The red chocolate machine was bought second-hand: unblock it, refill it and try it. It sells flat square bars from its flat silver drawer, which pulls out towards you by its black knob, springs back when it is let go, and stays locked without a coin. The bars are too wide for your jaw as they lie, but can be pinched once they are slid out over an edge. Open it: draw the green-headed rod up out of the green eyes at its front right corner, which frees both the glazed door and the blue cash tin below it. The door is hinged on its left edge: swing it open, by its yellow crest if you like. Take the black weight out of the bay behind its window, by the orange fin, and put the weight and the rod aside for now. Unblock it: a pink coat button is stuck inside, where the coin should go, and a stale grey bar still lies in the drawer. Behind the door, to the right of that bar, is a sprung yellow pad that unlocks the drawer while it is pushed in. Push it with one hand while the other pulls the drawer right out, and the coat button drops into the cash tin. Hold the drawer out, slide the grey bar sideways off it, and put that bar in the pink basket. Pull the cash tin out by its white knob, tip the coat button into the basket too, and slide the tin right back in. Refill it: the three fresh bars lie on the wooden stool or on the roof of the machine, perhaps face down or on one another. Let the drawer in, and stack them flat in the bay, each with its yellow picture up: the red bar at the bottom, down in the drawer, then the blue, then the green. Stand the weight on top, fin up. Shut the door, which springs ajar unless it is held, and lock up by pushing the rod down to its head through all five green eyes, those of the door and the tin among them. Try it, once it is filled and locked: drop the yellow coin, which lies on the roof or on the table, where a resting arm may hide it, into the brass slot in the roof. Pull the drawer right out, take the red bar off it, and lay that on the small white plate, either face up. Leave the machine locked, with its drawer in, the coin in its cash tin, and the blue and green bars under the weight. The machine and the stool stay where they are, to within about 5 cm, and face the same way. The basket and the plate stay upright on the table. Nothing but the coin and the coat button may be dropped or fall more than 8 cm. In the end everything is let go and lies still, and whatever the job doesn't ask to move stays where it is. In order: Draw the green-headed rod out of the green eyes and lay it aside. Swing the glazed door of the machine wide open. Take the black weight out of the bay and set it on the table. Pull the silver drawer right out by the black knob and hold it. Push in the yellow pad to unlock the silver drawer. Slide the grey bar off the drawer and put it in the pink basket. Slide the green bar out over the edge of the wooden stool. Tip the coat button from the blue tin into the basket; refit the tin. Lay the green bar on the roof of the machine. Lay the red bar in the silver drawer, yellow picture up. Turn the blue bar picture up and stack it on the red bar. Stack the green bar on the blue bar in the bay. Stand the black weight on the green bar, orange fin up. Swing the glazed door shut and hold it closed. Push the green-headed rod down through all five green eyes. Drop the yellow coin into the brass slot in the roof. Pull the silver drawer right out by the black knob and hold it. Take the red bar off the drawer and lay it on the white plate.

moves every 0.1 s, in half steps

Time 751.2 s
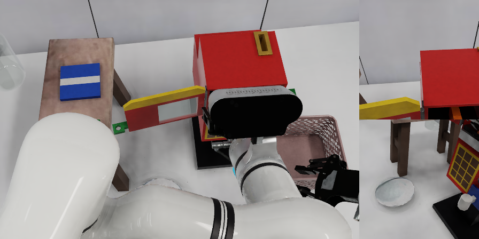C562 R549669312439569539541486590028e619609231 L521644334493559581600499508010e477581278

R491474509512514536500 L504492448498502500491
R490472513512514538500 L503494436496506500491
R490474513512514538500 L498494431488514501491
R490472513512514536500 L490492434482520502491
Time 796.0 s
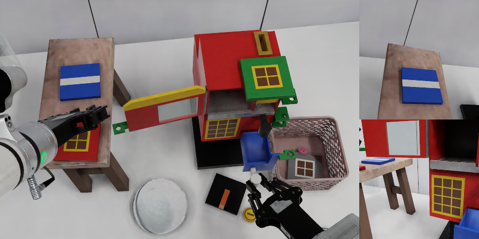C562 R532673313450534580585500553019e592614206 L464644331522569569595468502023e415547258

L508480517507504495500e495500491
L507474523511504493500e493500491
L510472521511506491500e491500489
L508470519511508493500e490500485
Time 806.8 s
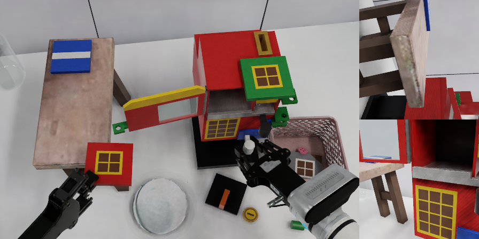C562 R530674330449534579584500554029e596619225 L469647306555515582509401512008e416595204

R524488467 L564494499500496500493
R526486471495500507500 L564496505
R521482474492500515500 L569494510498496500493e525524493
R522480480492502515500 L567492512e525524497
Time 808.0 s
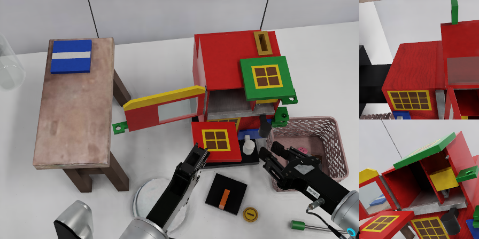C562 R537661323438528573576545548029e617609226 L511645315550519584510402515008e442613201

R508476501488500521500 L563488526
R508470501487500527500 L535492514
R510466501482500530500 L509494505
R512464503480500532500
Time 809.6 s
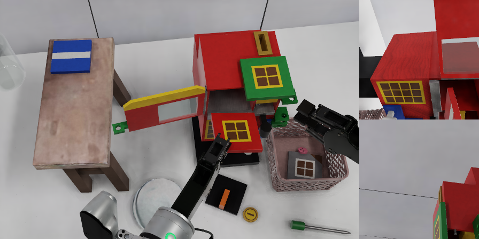C562 R544634326424505565513599508029e633593244 L518644317550518585509402515008e449616203

R502490502493500511500
R504488502493500509500
R504490502495500509500
R504488502495498509500
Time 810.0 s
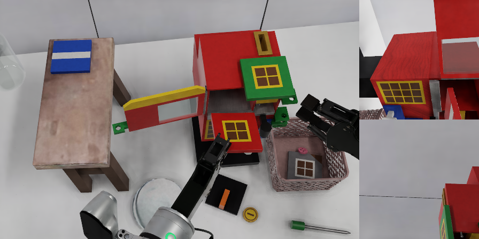C562 R545632327424502565504600502029e633592245 L518644317550518585509402515008e449616203

R502490502493498509500
R502492502495500505500
hold
hold
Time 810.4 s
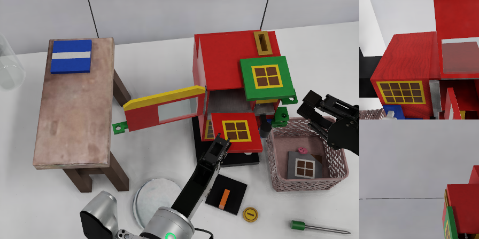C562 R545630327424501565501600500029e633592246 L518644317550518585509402515008e449616203

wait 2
L499500510500496500493
L496498520
L497500530
L498504536
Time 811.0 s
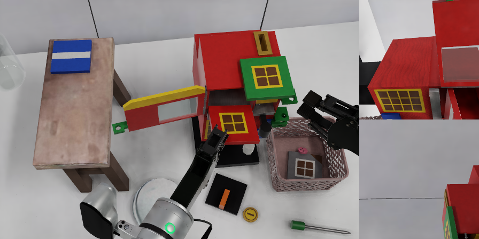C562 R545631327424501565501600500029e633592246 L517644322549518586509402515008e450617206

L500506538
L500506536
L500504536
L500502536
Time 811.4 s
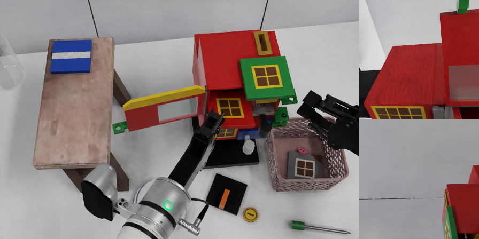C562 R545631327424501565501600500029e633592246 L516646329548518586510402516008e450618213

L501500524
L502498514
L501498506500500498514
L502500500500500498513
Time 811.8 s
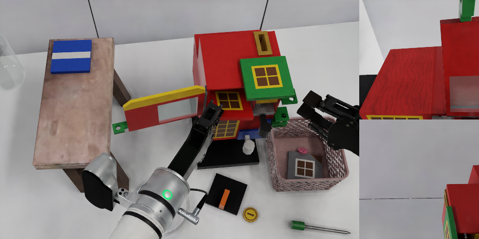C562 R545631327424501565501600500029e633592246 L516645332549517586509402515013e449619216

L502500498500500498510
hold
hold
hold
hold
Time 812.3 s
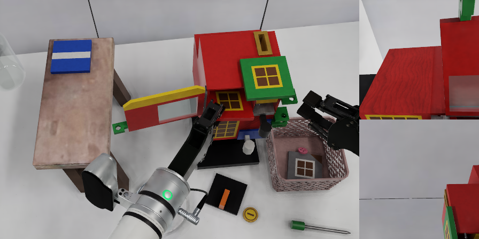C562 R545631327424501565501600500029e633592246 L516645332549517586509401515019e449619216

L500508496496500500500
L501512494496500502500
L501514492496500504500
L501512492496500504500
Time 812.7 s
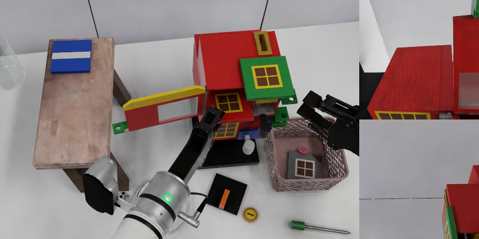C562 R545631327424501565501600500029e633592246 L516648331548520585510402518019e450619215

L507506471494502503500
L514498447493502505500
L516498466493502505481
L515502494492500503481
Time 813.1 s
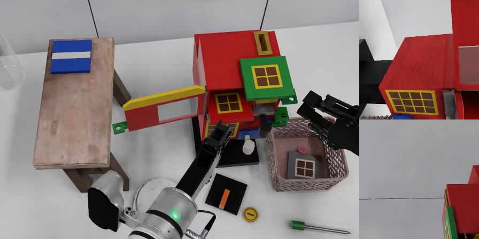C562 R545631327424501565501600500029e633592246 L519649324549526583513404523005e452618210

L520494504494500503491
L521490507496500504500
L510494517
L503498529
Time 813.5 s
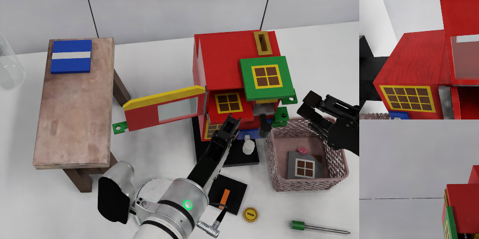C562 R545631327424501565501600500029e633592246 L522647326548529582514404526000e455619211

L502498532
L504498531
L502496530
L502498532
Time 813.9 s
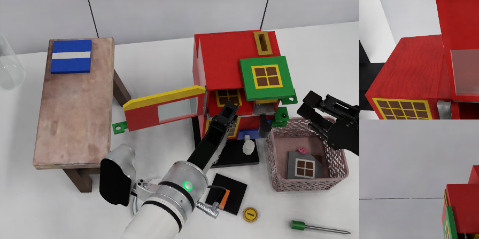C562 R545631327424501565501600500029e633592246 L522648332548530582515405526000e455620217

L503496523
L503496512
L486490480502502500524e476496485
L472484450502502502524e463490455
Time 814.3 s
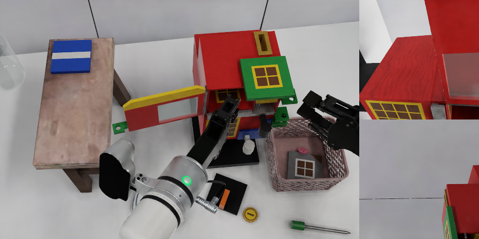C562 R545631327424501565501600500029e633592246 L521646332549528582514404525013e453619218

L464490445502500504518
L455502452505500511500
L445504455510504517500
L437504456512506519500e438470459
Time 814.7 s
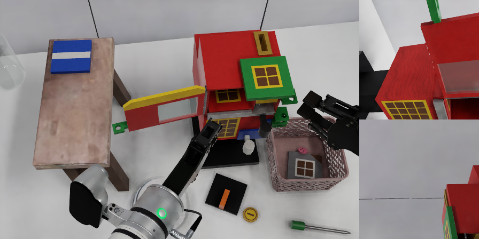C562 R545631327424501565501600500029e633592246 L513645323549528583520404521024e445617209

L461504473509504511500
L458502477507502513500
L445496471510502517500
L429500468512502521500
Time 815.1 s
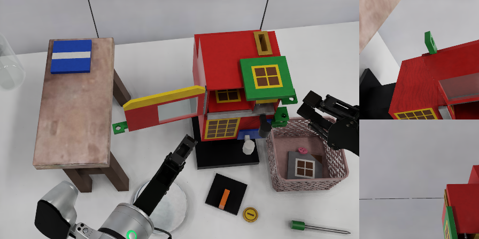C562 R545631327424501565501600500029e633592246 L504645317548528583531406514024e437612203

L456502481506500515500
L455498491502498514500
L440490495504498519500
L422494495505498525500
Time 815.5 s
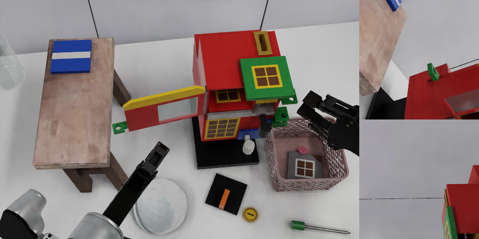C562 R545631327424501565501600500029e633592246 L491644314543530585543410510024e431606198

L452498494502498516500
L455496505498496516500
L442492515497496522500
L427490522499496526500
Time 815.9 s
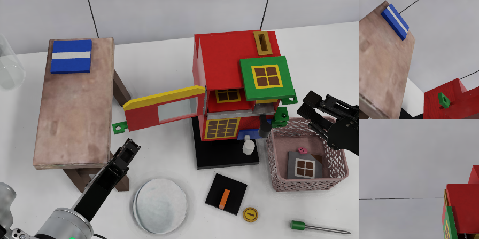C562 R545631327424501565501600500029e633592246 L481643315537536586553416512024e426602198

L456494513498498514500
L465494524496498514500
L455494539493498521500
L446488550493498525500
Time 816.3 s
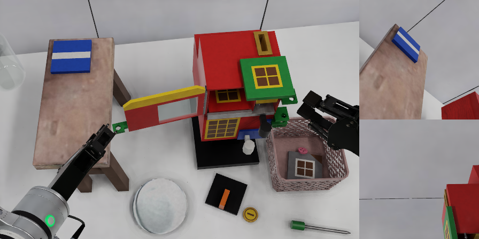C562 R545631327424501565501600500029e633592246 L469642322529544585565426517024e420599205

L470492531494500515500
L478494536494502515500
L470500551492502519500
L460494564491502525500
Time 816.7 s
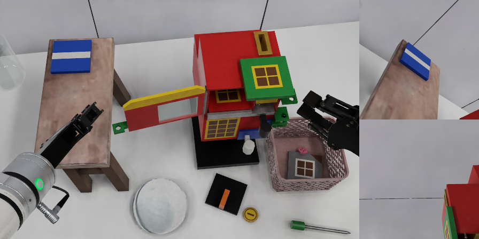C562 R545631327424501565501600500029e633592246 L463642330523553582574436521024e414594219

L466496565491504525500
L472498567491504523500
L477498560491504521500
L487494541496504514500
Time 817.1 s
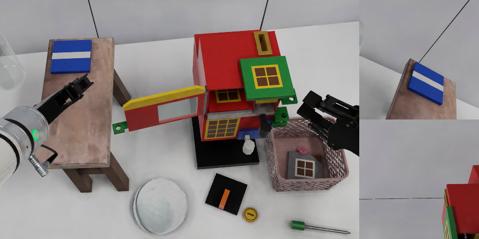C562 R545631327424501565501600500029e633592246 L457643341516561578583449523024e411586236

L490496533497504512500
L488504531497504512500
L490498531499504512500
L493500523497504510500
